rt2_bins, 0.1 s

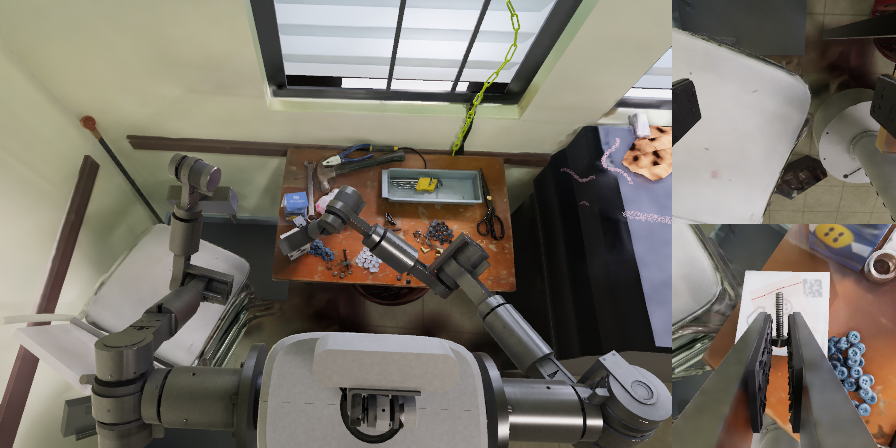R 439 181 121, 22 34 -91, 58 -80 -16, 7. L 482 424 149, 2 0 -100, 1 -100 0, 94. Camera 14 54 1251, 39 1 -92, 4 -100 0

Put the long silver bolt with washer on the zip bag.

0 129 129 125 128 128 128 247 128 128 128 128 128 128 0
